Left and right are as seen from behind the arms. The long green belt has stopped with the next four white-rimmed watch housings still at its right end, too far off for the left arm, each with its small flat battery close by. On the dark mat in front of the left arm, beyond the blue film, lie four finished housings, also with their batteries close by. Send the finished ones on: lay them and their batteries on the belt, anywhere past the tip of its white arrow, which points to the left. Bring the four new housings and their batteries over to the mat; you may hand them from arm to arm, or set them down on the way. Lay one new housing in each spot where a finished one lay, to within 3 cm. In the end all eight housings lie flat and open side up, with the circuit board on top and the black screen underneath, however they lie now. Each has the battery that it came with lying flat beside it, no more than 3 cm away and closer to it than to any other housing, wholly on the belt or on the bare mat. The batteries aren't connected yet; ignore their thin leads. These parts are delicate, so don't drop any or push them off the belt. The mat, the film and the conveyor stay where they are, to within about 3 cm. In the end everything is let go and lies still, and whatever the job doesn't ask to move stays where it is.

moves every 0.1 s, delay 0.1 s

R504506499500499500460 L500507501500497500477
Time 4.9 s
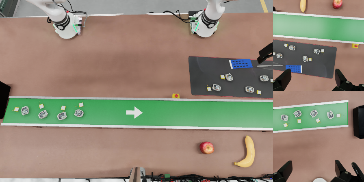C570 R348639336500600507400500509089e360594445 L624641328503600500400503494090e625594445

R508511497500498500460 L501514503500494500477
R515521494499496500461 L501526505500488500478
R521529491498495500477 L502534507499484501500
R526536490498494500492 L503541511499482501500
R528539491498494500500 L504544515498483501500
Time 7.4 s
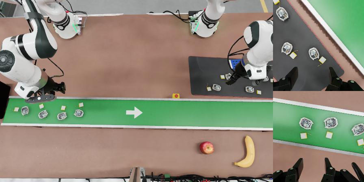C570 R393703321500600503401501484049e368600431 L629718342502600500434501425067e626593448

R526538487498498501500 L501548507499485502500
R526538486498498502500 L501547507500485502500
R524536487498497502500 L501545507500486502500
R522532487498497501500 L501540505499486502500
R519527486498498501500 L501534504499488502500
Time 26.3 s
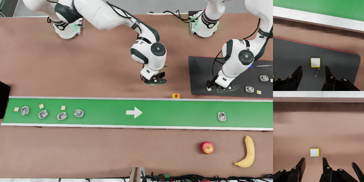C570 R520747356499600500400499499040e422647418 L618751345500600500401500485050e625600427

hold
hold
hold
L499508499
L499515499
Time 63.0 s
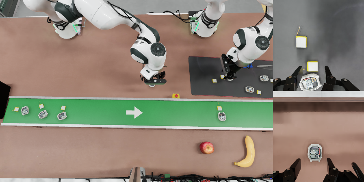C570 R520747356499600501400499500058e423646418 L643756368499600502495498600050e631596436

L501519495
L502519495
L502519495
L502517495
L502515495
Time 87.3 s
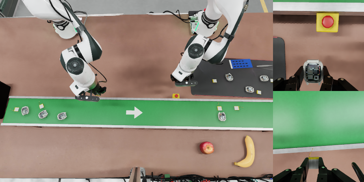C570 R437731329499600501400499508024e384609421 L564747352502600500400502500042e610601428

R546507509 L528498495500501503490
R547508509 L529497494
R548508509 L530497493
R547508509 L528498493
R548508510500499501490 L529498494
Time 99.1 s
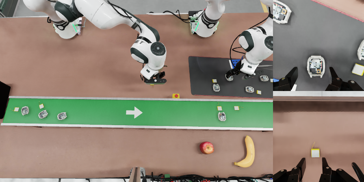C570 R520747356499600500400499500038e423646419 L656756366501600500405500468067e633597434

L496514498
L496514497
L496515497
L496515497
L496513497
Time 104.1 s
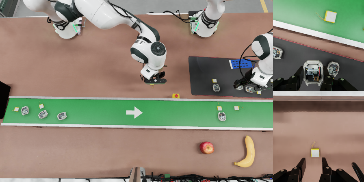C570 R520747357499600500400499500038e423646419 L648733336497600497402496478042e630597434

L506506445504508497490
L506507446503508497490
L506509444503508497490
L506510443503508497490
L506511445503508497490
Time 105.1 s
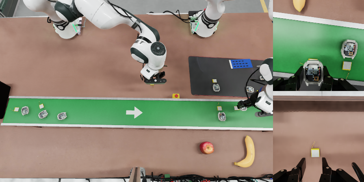C570 R520747357499600500400499500038e423646419 L643728303496600498401496490042e630609413

L508527455502507496490
L509532467502506496490
L511534478503506496490
L511533485503506496490
L512529489502505497490
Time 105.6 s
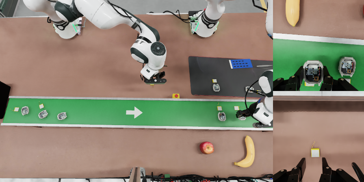C570 R520747357499600500400499500038e423646419 L642733292496600498400496495042e630617404

L512525493502504497490
L512523495501504497490
L512522497501503497490
L512522497501503497490
L512522499501503497490
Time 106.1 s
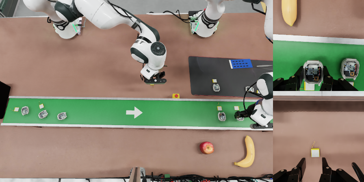C570 R520747357499600500400499500038e423646419 L642737292496600500400496497042e631619402

L512523501500503497490
L512521500500503497490
L512520500500503497490
L512517499501503497490
L512516499500503497490
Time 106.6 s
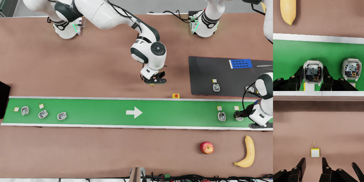C570 R520747357499600500400499500038e423646419 L642739293496600500400496497042e631620402

L512516498500503497490
L512516498500502497490
L510515499501502497490
L507511498
L504506497
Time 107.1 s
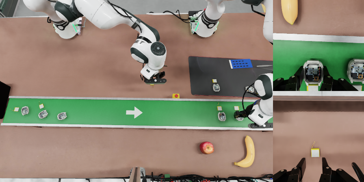C570 R520747357499600500400499500038e423646419 L644742293499600500400499499042e631621401

L501501496
L500497495
L500498496
L500499497
L500500499
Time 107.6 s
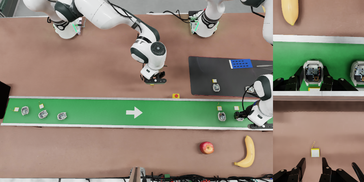C570 R520747357499600500400499500038e423646419 L645743293499600500400499499042e631622400

hold
L499500502
L499499502
L499499502
L500499502
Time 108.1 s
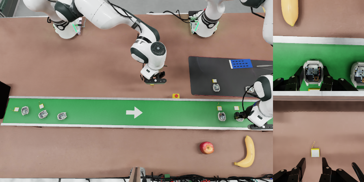C570 R520747357499600500400499500038e423646419 L645743292499600500400499499042e631622400

hold
hold
L500499501500500500517
L500499501500500500517
L500499501500500500517
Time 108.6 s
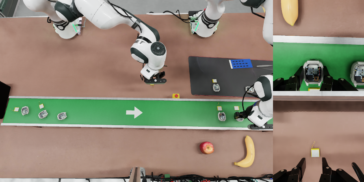C570 R520747357499600500400499500038e423646419 L645743292499600500400499499045e631622400

L500499501500500500510
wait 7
R500493500 L500492501
R500486500 L500485501
R496475499500499500500 L495475503
R492466497 L490466506
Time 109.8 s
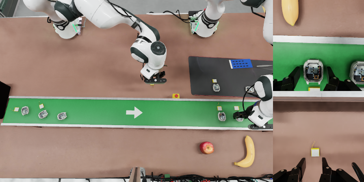C570 R520745357499600500400499500038e422645419 L645741292499600501400499499059e631621401

R479469492500497500539 L478470512500500500491
R467475487500496500539 L466476519500499500491
R463485488500496501538 L464486522500499499492
R458492487500496500525 L460495527
R457497487500495500513 L460499529
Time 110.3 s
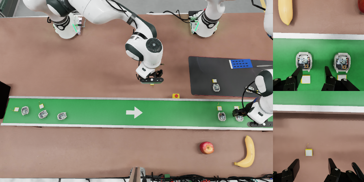C570 R512734352498600500400498498070e417637418 L637732295498600501400498500050e629616405

R460499487500495499500 L462501527
R458499486500495498500 L462501527
R458499485500495498500 L462500527
R460498486500496497500 L463500526
R460498486500496497500 L462499526
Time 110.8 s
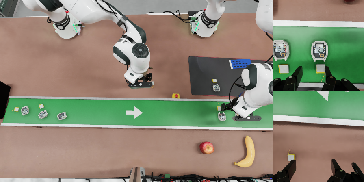C570 R495733345496600501400496494076e409628417 L622733303499600502400499500050e625612410

R460498485499496497500 L462499526
R462499486499496497500 L464499525498498500500
R461499485499496497500 L463500526497498500500
R460499484499495497500 L463500526497498500500
R461499484499496497500 L464500526
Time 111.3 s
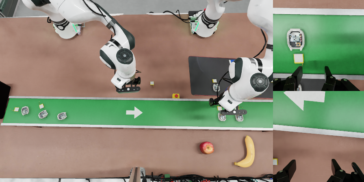C570 R480733339496600501400496491076e401622416 L607733310498600502400498500050e621608414

R460499483499496497500 L463499526
R460499483499496497500 L463499526
R462499483499496497500 L465499525
R461499482499496497500 L464499525
R460498481498496497500 L463499525
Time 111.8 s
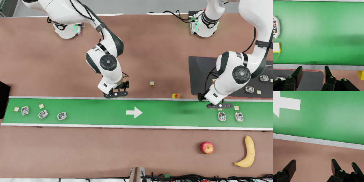C570 R464733333497600502401497487076e394618416 L593733318498600502400498500050e617605418

R461498481498496497500 L465499524
R460498481498496498500 L464500524
R459498480498496498500 L464500524
R461499480498496498500 L465500523
R460499479498496497500 L464499524
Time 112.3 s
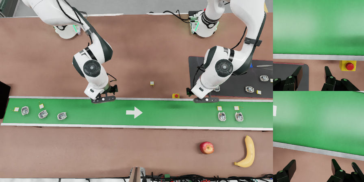C570 R448732327497600502401497484076e388615415 L578734325499600502400499500050e614604421

R459499479498496497500 L464499524
R461498479498496497500 L466499523
R460498479498496498500 L465499523
R459498478498496498500 L464500524
R461498479498497498500 L466500523
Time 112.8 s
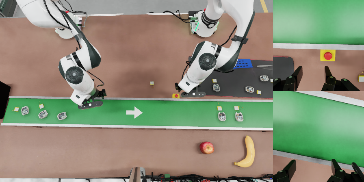C570 R432732320497600502402498480076e383614414 L564734333499600502400499500050e610603424

R460498479498497498500 L465501523
R459498478498496498500 L464502523
R461498479498496498500 L466503521
R460498479498496498500 L465507521
R459498478498496498500 L465512521
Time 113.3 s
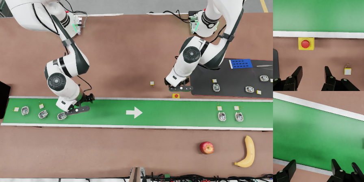C570 R416732313497600502403498477076e378613413 L549734341499600502400499500050e607603425

R461498478498496498500 L466515519
R460497477498496498500 L465521518
R460497475498496498500 L464526517
R462497474498497499500 L465528515
R463498474498497499500 L465530514
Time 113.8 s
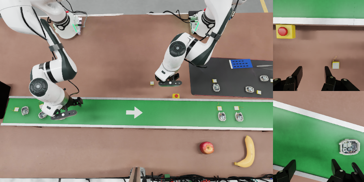C570 R400731308498600502404498473076e373613412 L537738349499600501400499500050e603605425

R467499476498497499500 L468529511
R472501477499496499500 L470526508
R477502479499497499500 L474523504
R485503482500497499500 L480517501
R488504483 L482515500
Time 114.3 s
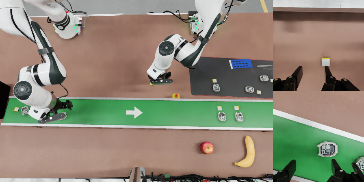C570 R388730303498600500404498471076e369614411 L528745355500600501400500500050e598608423

R490504484 L484513499
R490504484 L484513499
R490503484 L485513500
R490503485499498499500 L485513500
R490503485 L485514500
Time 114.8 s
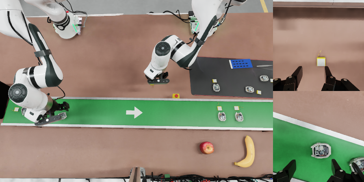C570 R384730301498600500405498470076e368615409 L525748356500600501400500500050e595610421

R490503486 L485513500
R492503486 L487512499
R495504487 L490510497
R498504488 L492508496
R499504489 L493507496
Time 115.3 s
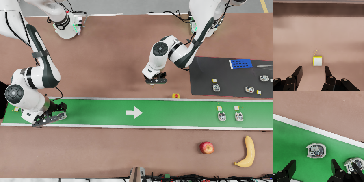C570 R381730300498600500405498470076e367615409 L523750357500600501400500500050e594611421

R499504489 L493507496
R499503489 L494507496
R499503490 L495507497
R499503492 L497505498
R501502496 L499503498
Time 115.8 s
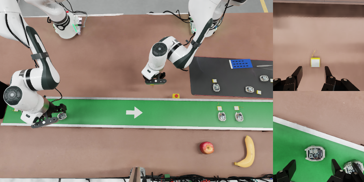C570 R381731298499600500405499469076e367616408 L521751357499600500400499499050e593612420

R502500499 L500500498
R502499501 L501499498
R501498502 L501498499
R499498502 L501499500
R498498502 L501499501
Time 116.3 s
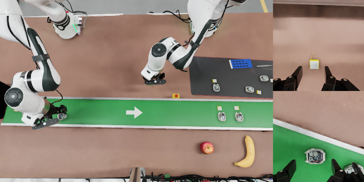C570 R381731297499600499405498468076e368617407 L521752356499600500400499499050e592612420

R498498502 L501499502
R499498502 L501499501
R500498502 L501499501
R500498502 L501499501
R500498502 L501499501
R500506502 L502506502501501499500
R500513503500499499500 L502513503
R500519503 L501519503501502499500
R500523502 L501522503
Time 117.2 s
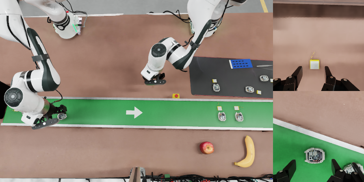C570 R381732298499600500405499468076e368617407 L521753356499600500400499499050e592613419

R500524499 L499522502
R500523496 L498519500
R500521495 L498516499
R500519495 L498514498
R500516495 L498512497
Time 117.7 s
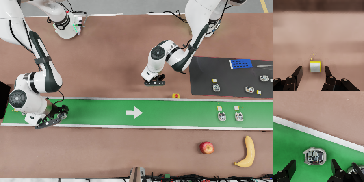C570 R381737299499600502405499468076e368619405 L522759358500600501400500500050e590615417

R500515495 L497511497
R500515495 L497511497
R500513495 L497509497
R500512495 L497507497
R500510495 L497505497
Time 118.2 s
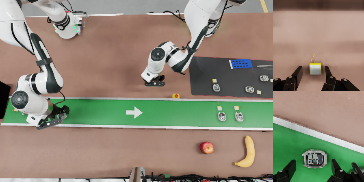C570 R381740299499600502405499468076e368620404 L522762358500600501400500501050e590617416

R500508495 L496504497
R500508495 L497503498
R500508495 L498502499
R500507497
R499506498
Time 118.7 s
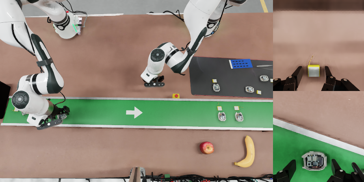C570 R381741298499600500405499468076e368620404 L521763357500600500400500501050e589618416

R499503499
hold
hold
R501498501
R502498501
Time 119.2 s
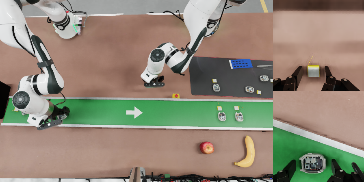C570 R380742297499600500405499468076e368621404 L521763357500600500400500500050e589618415

R502498501
R502498501
R501498501
R500498501
hold
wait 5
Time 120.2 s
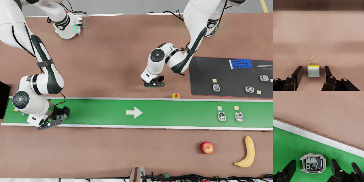C570 R381742297499600499405499468076e367621404 L521763357500600500400500500050e589618415

R500500501501500501460 L500500500500501500460
R500500501501500501460 L500500500500501500460
R500500501501500501460 L500500500500501500460
R500500501501500501460 L500500500500501500470
R500501501501500501460 L501500501500501500477
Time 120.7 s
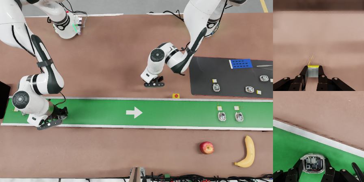C570 R381742297499600499405499468048e367621404 L521763357500600500400500501024e589618415

R500500501501500501460 L500500501500500500477
R500500501500500501460 L500500501500500500477
hold
hold
hold
hold
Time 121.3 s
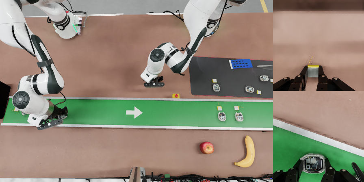C570 R381742298499600500405499467048e368621404 L521763357500600500400500501024e589618415

hold
R498500499
R497500499
R497500499
R498500500
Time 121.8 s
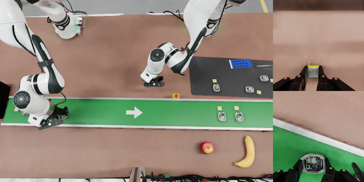C570 R381742298499600500406499467048e368621404 L521763357500600500400500501024e589618416

R498500500
hold
hold
hold
R500493500 L501493500
R500486500 L501486500
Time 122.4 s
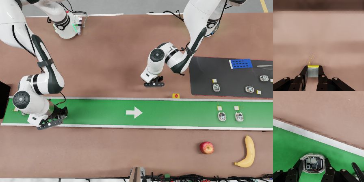C570 R381742298499600500405498468048e368620404 L521763357500600500400500501024e589618416

R506476502 L504474501
R510468505501501499490 L508463502
R524472511501502499490 L522461506
R536478516501503499490 L535463510
R539487518 L539470512
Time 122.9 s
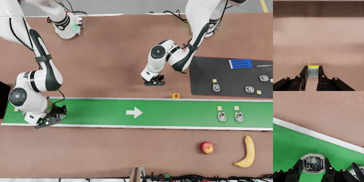C570 R383734298498600499405498469048e369617407 L522756355500600498400500501024e591614419

R543495521501502499490 L543477514
R543499522 L544482515503500501490
R542501521501502499490 L541485516503500502490
R543501521500503499490 L541487515502500502490
R544500520500503499490 L541488514502500503490
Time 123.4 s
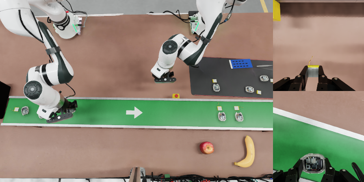C570 R399731305498600500404498472048e373614411 L537750358502600499400502500024e599606425

R543500519 L539489513502501503490
R544500518499502499490 L540490513501501503490
R545500518 L541490512
R543501517498502499490 L539491512
R544501517498502499490 L540491512
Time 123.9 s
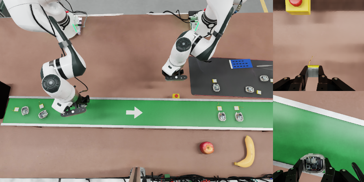C570 R415732313498600501403498475048e378613413 L552748361501600499400501501024e606601430

R545501517498503499490 L541492511
R544501516499503499490 L540492510
R545500516499502498490 L541492510
R545501516499502498490 L541492510
R544501515499502498490 L540492510
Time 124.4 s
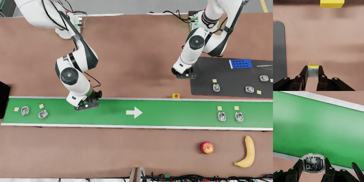C570 R431732320498600501402498479048e383613415 L567748363501600500400501501024e611598435

R545501515498502499490 L540492510
R547502515498502499490 L541492510500499502490
R546502514499502498490 L539492509
R548502513499502498490 L540492509
R549503511499503498490 L541492508
